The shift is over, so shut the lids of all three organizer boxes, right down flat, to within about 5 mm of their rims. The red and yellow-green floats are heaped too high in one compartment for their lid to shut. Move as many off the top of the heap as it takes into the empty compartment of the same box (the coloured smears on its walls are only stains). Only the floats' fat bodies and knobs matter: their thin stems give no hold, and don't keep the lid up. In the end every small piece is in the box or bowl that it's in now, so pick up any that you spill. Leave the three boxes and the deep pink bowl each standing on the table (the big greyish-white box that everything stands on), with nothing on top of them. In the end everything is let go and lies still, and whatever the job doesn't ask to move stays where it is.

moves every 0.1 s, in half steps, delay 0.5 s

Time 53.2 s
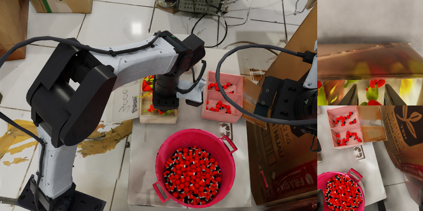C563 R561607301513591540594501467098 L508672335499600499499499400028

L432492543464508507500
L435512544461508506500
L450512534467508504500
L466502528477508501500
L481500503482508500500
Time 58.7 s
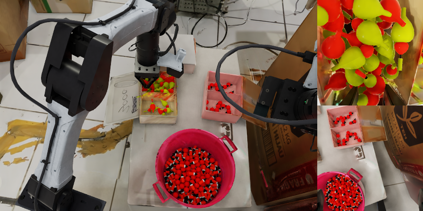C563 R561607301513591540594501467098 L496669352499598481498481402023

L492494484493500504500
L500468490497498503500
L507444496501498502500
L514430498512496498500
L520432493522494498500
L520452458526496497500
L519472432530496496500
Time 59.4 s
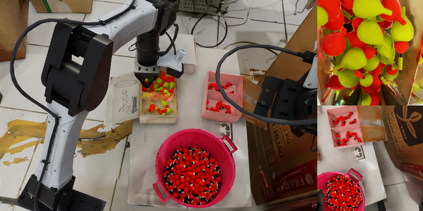C563 R561607301513591540594501467098 L495669352499598481498481402019

L517502421530500496500
L522520432530500493500
L523552468523498494500
L519576497515496496500
L514578517510494497500
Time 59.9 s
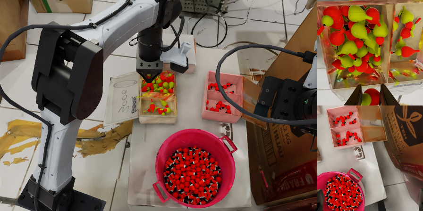C563 R561607301513591540594501467098 L497658348499599489499489401019

L507572515506496498500
L506554513
L507536512
L509524514
L506520511
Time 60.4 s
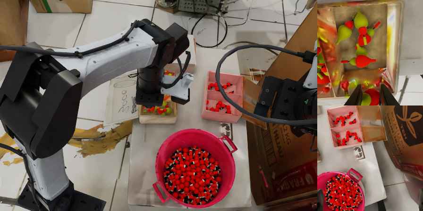C563 R561607301513591540594501467098 L498663333498600498496498400019

L504520507
L504520507
L501518504
L500514503
L498506501
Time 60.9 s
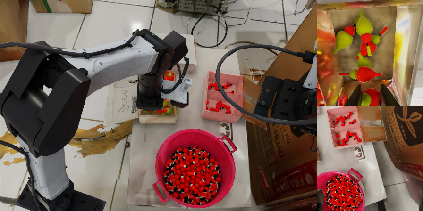C563 R561607301513591540594501467098 L498669333499600499497499400019

hold
hold
hold
hold
hold
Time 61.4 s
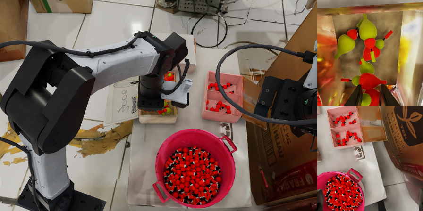C563 R561607301513591540594501467098 L498671334499600500497500400019

hold
L496502493497500503514
L490502485494500505508
L491470486495496504500
L494434489497492503500
L496416508498476501500
L502406527502460499500
L496422542502440499500
L487444544498428501500
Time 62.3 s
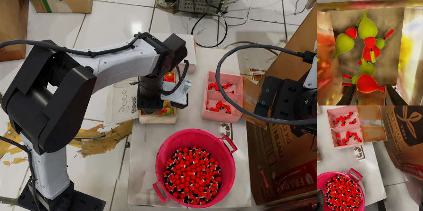C563 R561607301513591540594501467098 L498672334498600499498499400028

L485470544495424504500
L486482543494424502500
L492480538498440501500
L497474531502454499500
L502472514502472499500
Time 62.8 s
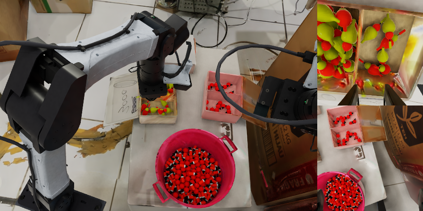C563 R561607301513591540594501467098 L498660340500600501519501402027

L501476504502486499500
L500482497500494500500
L500484497
L500482497
L500484497
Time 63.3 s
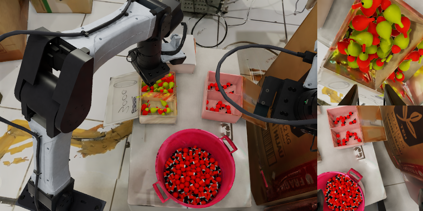C563 R561607301513591540594501467098 L496659349499600500555500417027

L502484499
L500488500
L500492500
L500494500
L501496502
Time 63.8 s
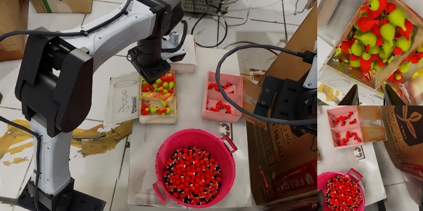C563 R561607301513591540594501467098 L496658349499600500559500419027

L501496502
hold
hold
L508502516517514499500
L516508531536530499500
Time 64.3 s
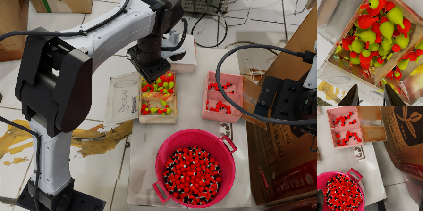C563 R561607301513591540594501467098 L496657349499600500559500419027

L510518525538536499500
L510520512538540502500
L510520515530530499500
L508522519523520499500
L508526525516512500500
L505532522510508500500
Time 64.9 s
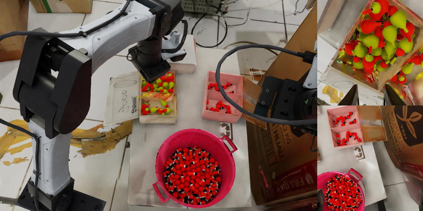C563 R561607301513591540594501467098 L496659350499600505554505416027

L501536517506506501500
L497542513
L498542507
L498538504501502502500
L497530503
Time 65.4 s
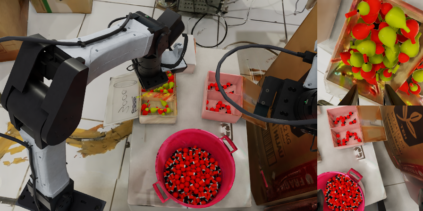C563 R561607301513591540594501467098 L497664351500599516543515411027

L495524504
L497520503
L497518503
L496520501
L496520501
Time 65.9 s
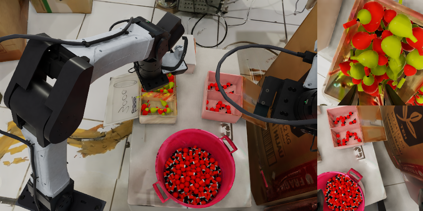C563 R561607301513591540594501467098 L498667352500598518542516410027

L496518501
L497512503
L497504503
hold
hold
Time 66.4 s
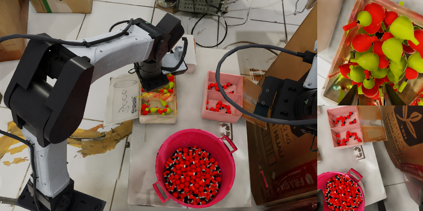C563 R561607301513591540594501467098 L498668352501598518542516411027

hold
L500502500500500500486
L500502500500500500486
L500500500500500500492
hold
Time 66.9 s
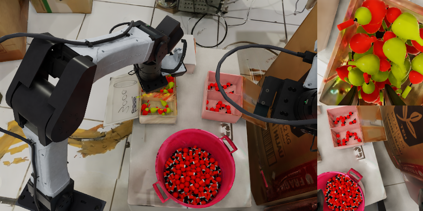C563 R561607301513591540594501467098 L497670352500598518541517410027

hold
hold
L495502494497500503507
L491502486493500504500
L491474486494494502500
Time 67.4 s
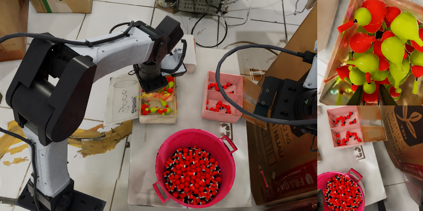C563 R561607301513591540594501467098 L497670352500598518541517410016

L491444486496490501500
L502426480495474497500
L513412479495460491500
L521424459493438488500
L523442440487424487500
L528458425483416486500
L531464425482412484500
L533472433486416483500
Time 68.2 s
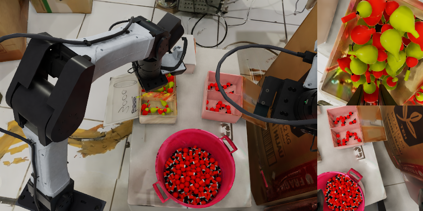C563 R561607301513591540594501467098 L496666351498599516545515412016

L534482441489424483500
L525512455491444486500
L516540466491460492500
L506546479493476495500
L503542487497486497500
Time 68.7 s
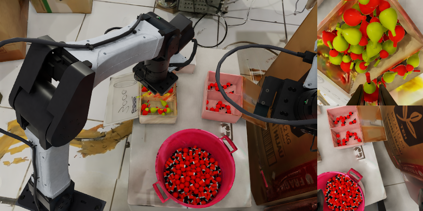C563 R561607301513591540594501467098 L500663342497600507578507438016

L505528493499492498500
L506512495500494497500
L509500498
L507496496
L505494493
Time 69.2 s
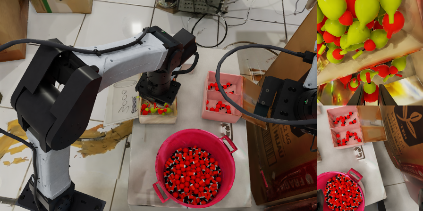C563 R561607301513591540594501467098 L502669335499600501592501461016

L505492493
L505492493
L505492493
L503494495
L502494496
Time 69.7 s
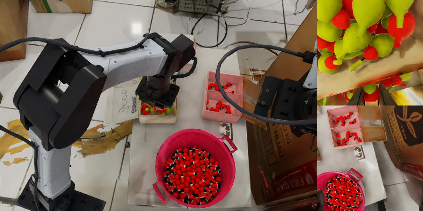C563 R561607301513591540594501467098 L502673335499600501593501463016

L499494498
L499494498
L499494498
L500494500
L501494502
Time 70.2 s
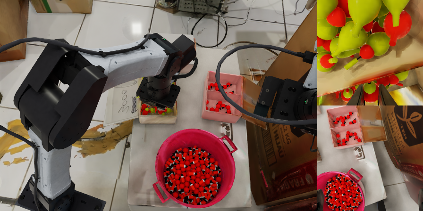C563 R561607301513591540594501467098 L503673335500600501593500464016

L501494502
L501494502
L501494502
hold
hold
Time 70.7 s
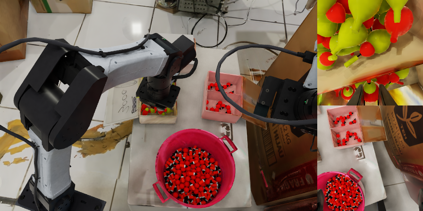C563 R561607301513591540594501467098 L502673334499600500593501464016

hold
hold
L496502495497500503514
L490500491494500505511
L490472491494500505505
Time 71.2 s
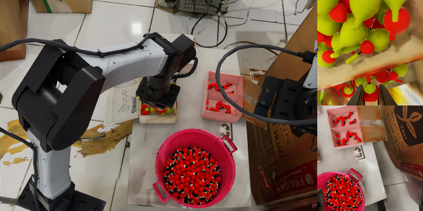C563 R561607301513591540594501467098 L502672334500600500593500464016

L492444491
L497420505500502500500
L496410514502504499500
L496428532
L493452548494502505500
L492474556494500505500
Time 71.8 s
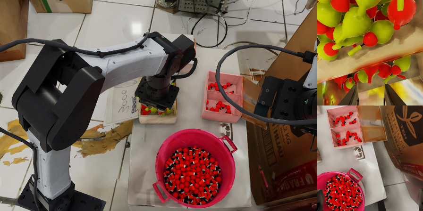C563 R561607301513591540594501467098 L501670333498600498593501464027

L495494554494500505500
L490514526491502508500
L492518509492502506500
L491520502492502506500
L493522504494502505500
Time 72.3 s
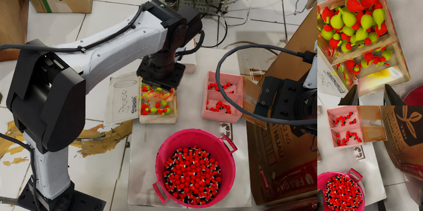C563 R561607301513591540594501467098 L504652340503600504593499464027

L494522505494502505500
L495522507495502504500
L497518505
L498510504
L501504504
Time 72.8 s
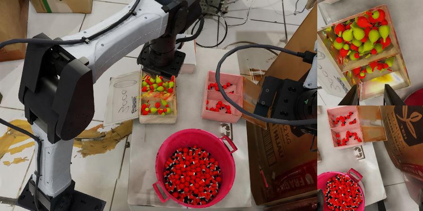C563 R561607301513591540594501467098 L504650345502600503594499465027

hold
hold
hold
hold
hold
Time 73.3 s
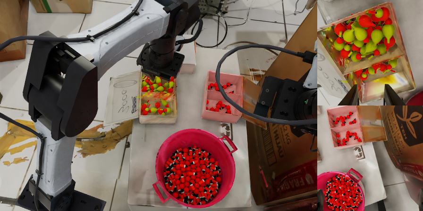C563 R561607301513591540594501467098 L503653345500600500593500464027

R496504524518512516464 L493470498
R496510548538522531464 L485440494504496499500
R498534554550536547480 L441420476512488498500
R506546555556544555500 L399412454519482497500
R509552558560548560500 L362406437523474496500
R510550562563548560500 L353402442532470494500
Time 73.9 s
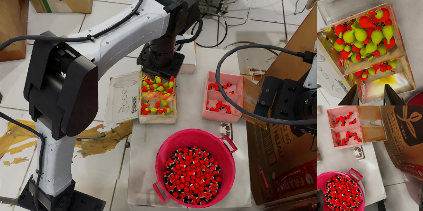C563 R561607301513591540594501466090 L503652345500600500593500464027

R510544565564546559500 L356414448534470498500
R511538564564546556500 L357430447533470499500
R511528564565544553500 L359436446531470500500
R514522561562542550500 L357436444530472501500
R514520558560540547500 L358436441530474501500
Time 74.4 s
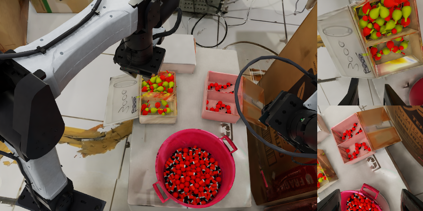C563 R563623304503584555578532447062 L489639339503600508596499472027

R518522556555538545500 L359438440528476503500
R515516550554536541500 L372448440523482502500
R517508548553534536500 L389454444520488502500
R516500544551532533500 L423464457516498500500
R515494543551530530500 L453468471514506498500
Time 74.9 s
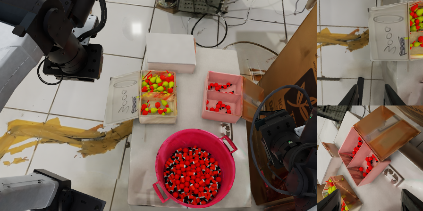C563 R565642309499568574543567439062 L460622329503595530600498495027

R516488538549530527500 L487476487512514498500
R515486534547528526500 L506486495509514498500
R516480531546526521500 L514490498507514499500
R516478528546526521500 L513492500507510499500
R512488524539524519500 L508492501507506499500
